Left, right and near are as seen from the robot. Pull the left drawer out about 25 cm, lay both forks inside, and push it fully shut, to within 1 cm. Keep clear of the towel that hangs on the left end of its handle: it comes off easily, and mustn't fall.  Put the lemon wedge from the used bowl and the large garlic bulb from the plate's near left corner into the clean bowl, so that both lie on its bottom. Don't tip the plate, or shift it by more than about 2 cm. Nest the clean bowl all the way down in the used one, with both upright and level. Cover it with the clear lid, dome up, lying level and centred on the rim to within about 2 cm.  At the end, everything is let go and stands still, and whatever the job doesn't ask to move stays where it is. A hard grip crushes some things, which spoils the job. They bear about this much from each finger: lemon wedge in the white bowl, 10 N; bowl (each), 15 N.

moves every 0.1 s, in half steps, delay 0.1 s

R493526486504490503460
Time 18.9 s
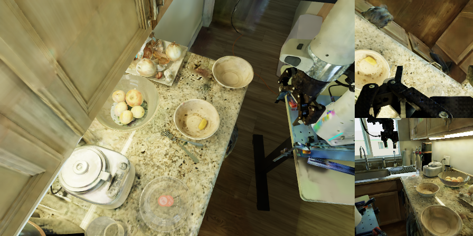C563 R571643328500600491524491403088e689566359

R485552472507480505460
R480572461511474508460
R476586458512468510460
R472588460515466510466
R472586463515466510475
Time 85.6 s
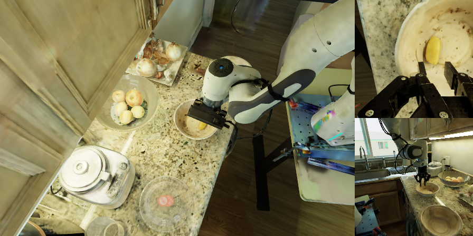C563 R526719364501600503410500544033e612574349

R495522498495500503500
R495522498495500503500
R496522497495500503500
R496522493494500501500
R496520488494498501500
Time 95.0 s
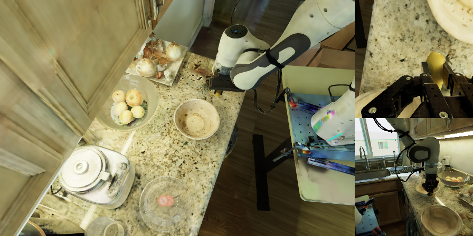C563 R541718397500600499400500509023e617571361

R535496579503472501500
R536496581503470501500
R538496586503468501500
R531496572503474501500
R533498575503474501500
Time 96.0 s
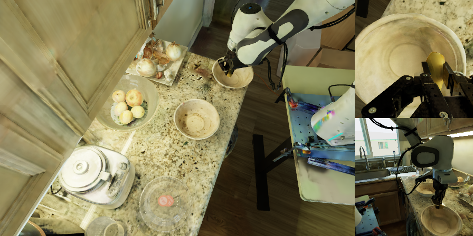C563 R556717424500600499402500478023e619571371

R501570529502490499500
R496578522502492499500
R492572520
R487562518
R483548520
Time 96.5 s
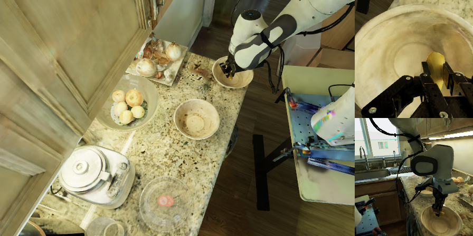C563 R559727426500600500403500474023e614574374

R482540518
R482536518
R482534518
R484534517
R484534517
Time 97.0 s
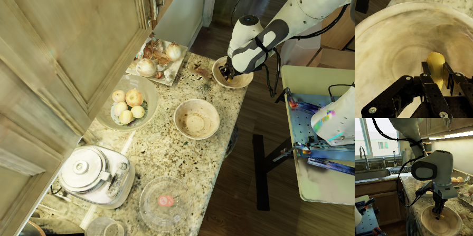C563 R559732426501600500404500474023e610577375

R483534516
R483530516
R483524516
R483520516
R485516515
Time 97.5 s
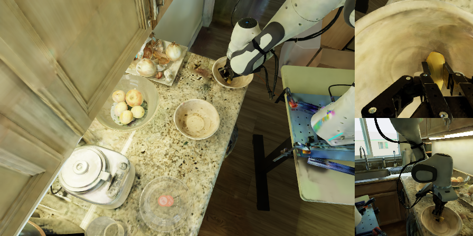C563 R559735427501600500404501474023e608579376

R485514515
R489514513
R491512509
R496508505
hold
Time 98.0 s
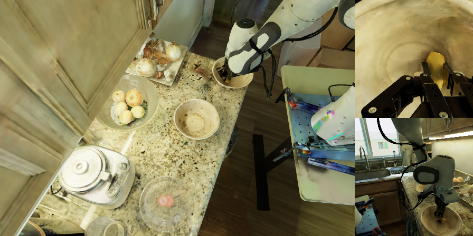C563 R557737429500600500404500473023e607581378

hold
R501496497
R501494497
R502494499
R501494497
R501494497
R501494497
R501494497
R501496497
R504496498
R504498498
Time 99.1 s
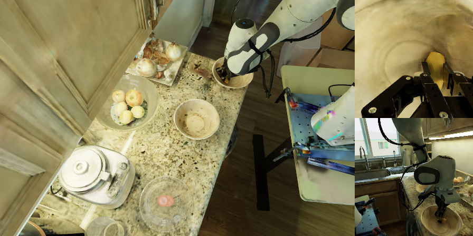C563 R556737429500600500404500473023e606582378

R505498497
R505500497
R505500497
R505500497
hold
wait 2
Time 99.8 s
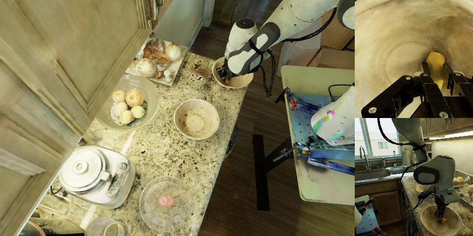C563 R557737428500600500404500473023e606581378

hold
hold
R500500500500500500511
R500500500500500500511
R500498500500500500508
hold
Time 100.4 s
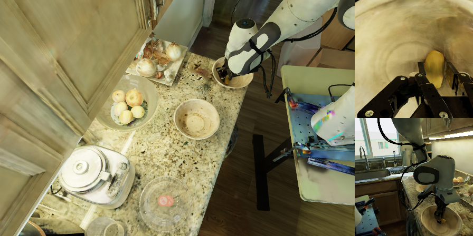C563 R557737428500600500404500473034e607581378

R500474500
R500450500
R497412499
R496380497
R470394495499506498523
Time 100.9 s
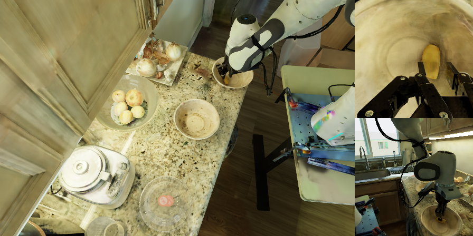C563 R556730429499600500404499472034e609578376

R447420494499510498523
R427452495501512497520
R441480504502508495511
R431500511503508494500
R424510519503510492500
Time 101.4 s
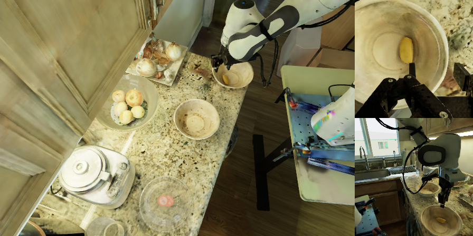C563 R546716426497600498403496476057e616573371

R408516523504512491500
R417520523504512491500
R412522521505512493500
R407524521503512494500
R397522520503512494500
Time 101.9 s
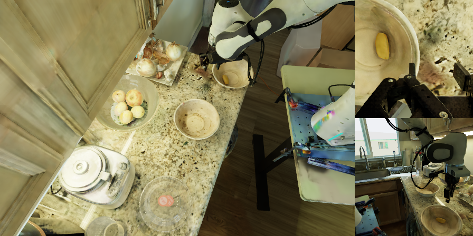C563 R533715427497600499402497481057e609577371

R413522519502510495500
R407522517502512495500
R404524514502514495500
R395524515502514495500
R409524512502512495500
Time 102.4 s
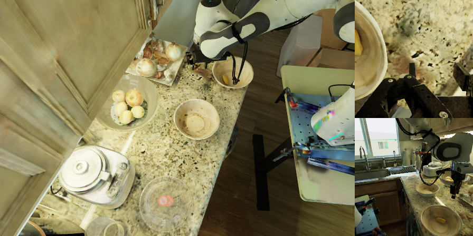C563 R518714428498600499401498487057e601584371

R404526512502512495500
R401528513500514496500
R395528515500514496500
R407528512500512496500
R415534511500510496500
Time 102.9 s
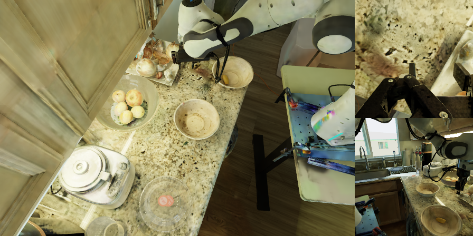C563 R503714428499600500400499492057e594593372

R424536510499508498500
R433536510499508498500
R442534510499508498500
R451532510498508496500
R457530509496506497500
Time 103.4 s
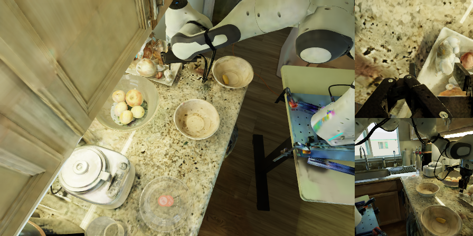C563 R492716429499600501400499493057e588601373

R462528509496506497500
R464528510497506499500
R468528508497508499500
R470528507497508499500
R473528505497506499500
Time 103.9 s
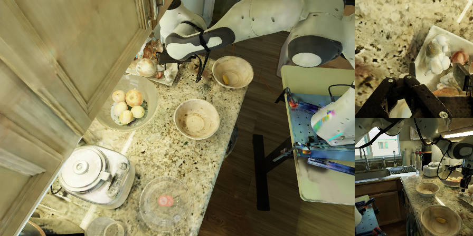C563 R487717429499600501400499494057e586606374

R479526504496506497500
R487526505496506497500
R489524506496506497500
R491524505497506499500
R493524504497506499500
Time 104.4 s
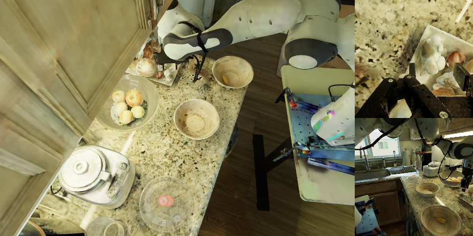C563 R485717429500600501400500494057e585609375

R493520504
R494514505
R495504503
hold
R499496498
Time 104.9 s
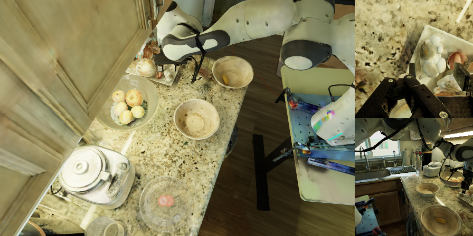C563 R484721430500600499400500497057e584612377

R502496499
R504498500
R504498500
R504498500
R504498500
R504498500
R504498500
R504498500
R504498500
R504498500
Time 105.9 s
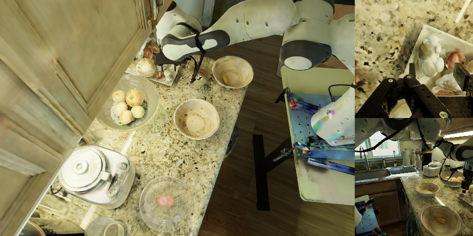C563 R483720430500600500400500496057e584612377

R504498500
R504498498
R504498498
R504498498
R504498498
R501520488500506500500
R498536483500510500500
R494546480500510500500
R488550486501508502500
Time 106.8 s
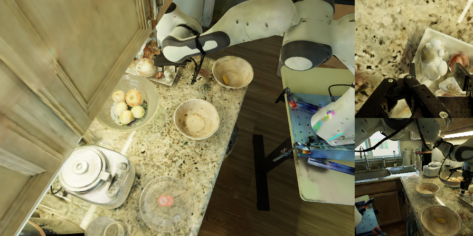C563 R485722428501600499400501499057e584613376

R485550497502506504500
R483546502503504505500
R481542508503502505500
R481534508
R480532506
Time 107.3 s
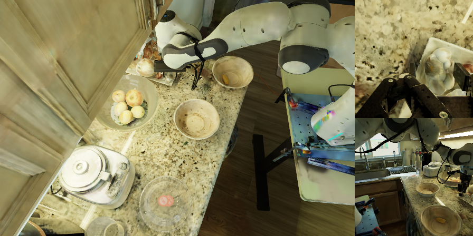C563 R485728426503600500400503502057e582615375

R479530507501502506500
R480532506
R480532506
R480528506
R480522506
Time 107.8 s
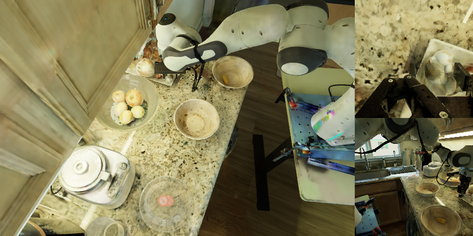C563 R486731426503600500400503502057e582616375

R479518507
R479516507
R479516504498500505460
R482512505497500504460
R486506503497500504460
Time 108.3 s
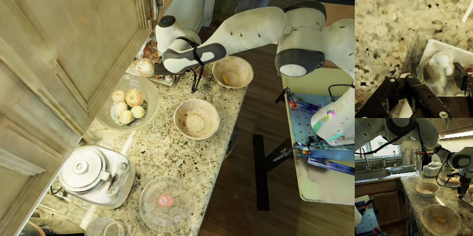C563 R484733427501600501400501502049e581618376

R493502504498500501460
R500500500498500501461
R503500496497500499461
R504500495497498499461
R504500495
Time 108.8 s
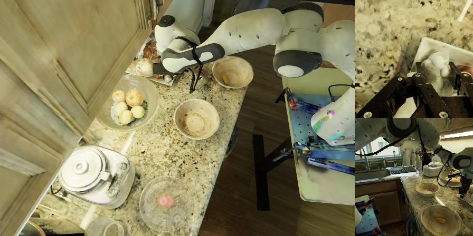C563 R482733428500600500400500503039e581620376

R504500495
R504500495
R504500495
R504500495
R504500495
R503500496
R503500496
R503500496
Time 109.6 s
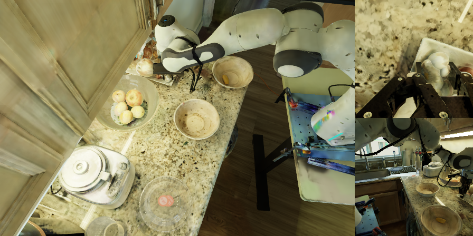C563 R483733427500600500400500502039e581620376

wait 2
R502484499
R502468499
R513436500
R526406502
R554406503
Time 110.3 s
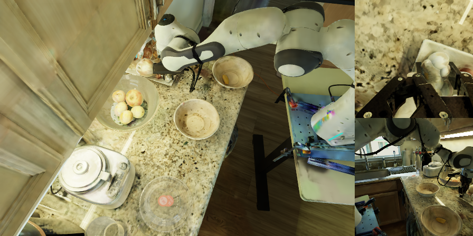C563 R483731426501600499400501502039e582618376

R584418506
R608438504
R595456504506502499490
R597464504507500501490
R599464504508500503490
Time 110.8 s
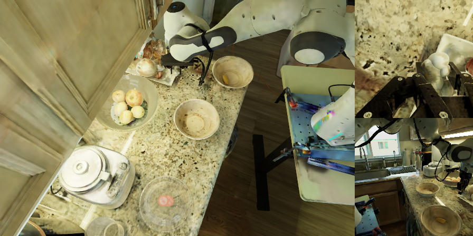C563 R494721427501600496400501502039e588603375

R607462505508500503490
R590462507508500503490
R594462507511496503490
R597466508511494503490
R608468509511492503490
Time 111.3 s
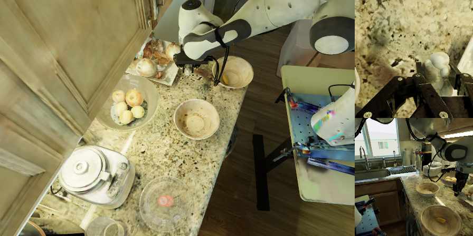C563 R508718426501600496400501501039e594592373

R591472509511492503490
R593472510513490502490
R598474510513488504490
R607476510515486503490
R589476510513488504490
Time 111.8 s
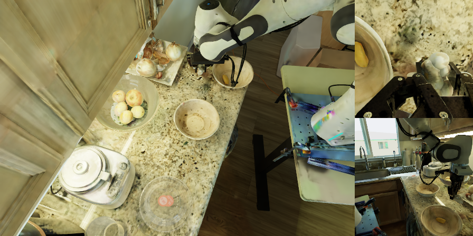C563 R523717426501600498400501496039e602583371

R591476509513488504490
R593474510513486504490
R602476510513484504490
R584476510512486505490
R585476507512486505490
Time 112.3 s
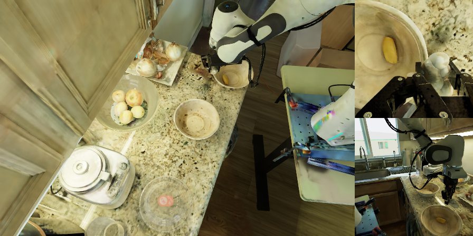C563 R539717427501600502401501489039e610576370

R590476507512486505490
R599476509512484505490
R581476507510486506490
R582480506510486506490
R584484506510486506490
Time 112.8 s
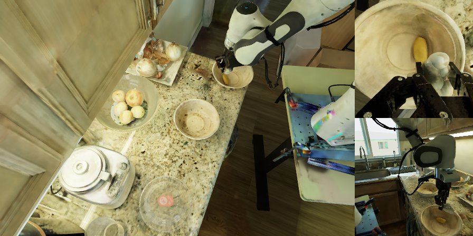C563 R554717427501600505402502482039e618571370

R594488507513484507490
R572486508510488506490
R552512504508490507490
R531530504506492508490
R522540507506494508490
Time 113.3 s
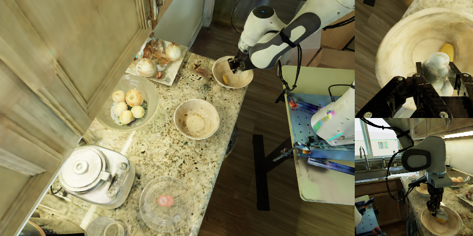C563 R567719427500600507403502475039e624568370

R513548511505496506490
R506546515507498505490
R499540519506500503490
R497528520506500503490
R492520520507500505490
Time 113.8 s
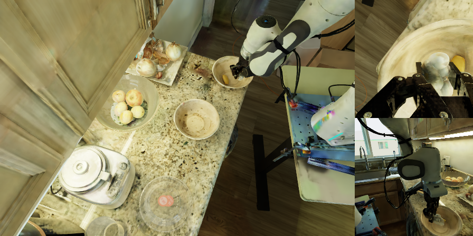C563 R571728425500600507404501473039e618571372

R490516523507500505490
R488514524507500505490
R488514524507500505490
R488514524507500505490
R490514523507500505490
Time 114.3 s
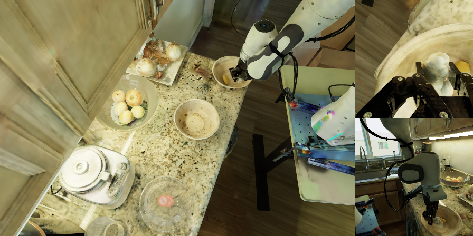C563 R571732425499600507404501473039e615574374

R490510523506500503490
R490504523506500503490
R490498523507500505490
R490494523505500506490
R490494523505500506490
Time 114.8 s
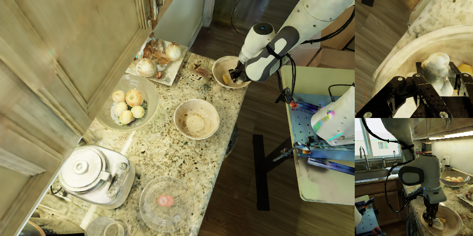C563 R571734425500600508404502473039e613575375

R494494519505500504490
R496496513
R497498504
R498500501
hold
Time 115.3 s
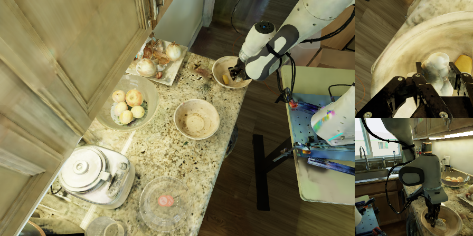C563 R570733428497599510404500473039e613575376

hold
R499500498500500500514
R499500498500500500514
R499500498500500500514
R499498498500500500508
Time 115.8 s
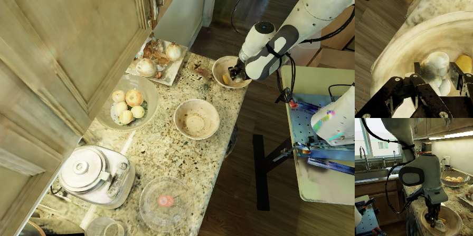C563 R570733428497599510404500473049e613575376

R499474498
R499450498
R501418497492488497500
R504392491483476493500
R509392500478464496473
